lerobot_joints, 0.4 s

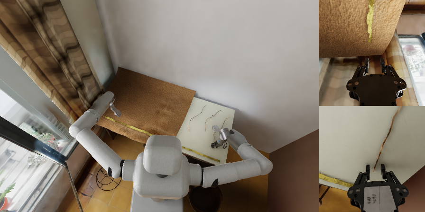R joints 94 74 -131 -93 96 52 -6, 327 -425 14, 2 0 -100, 26 -97 0, 27. L joints -100 53 127 -70 6 4 -67, 485 507 129, 10 36 -93, -96 27 1, 29. Camera -165 21 1366, 52 3 -85, 9 -100 3
{"right_j1.pos": 93.7, "right_j2.pos": 73.5, "right_j3.pos": -131.0, "right_j4.pos": -93.3, "right_j5.pos": 96.0, "right_j6.pos": 51.6, "right_j7.pos": -6.4, "right_grip.pos": 38, "left_j1.pos": -100.3, "left_j2.pos": 52.7, "left_j3.pos": 126.5, "left_j4.pos": -70.1, "left_j5.pos": 6.2, "left_j6.pos": 4.1, "left_j7.pos": -66.6, "left_grip.pos": 41}

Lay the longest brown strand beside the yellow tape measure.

{"right_j1.pos": 89.7, "right_j2.pos": 72.2, "right_j3.pos": -128.7, "right_j4.pos": -91.4, "right_j5.pos": 95.4, "right_j6.pos": 50.8, "right_j7.pos": -5.7, "right_grip.pos": 18, "left_j1.pos": -100.3, "left_j2.pos": 52.7, "left_j3.pos": 126.5, "left_j4.pos": -70.1, "left_j5.pos": 6.2, "left_j6.pos": 4.1, "left_j7.pos": -66.6, "left_grip.pos": 43}
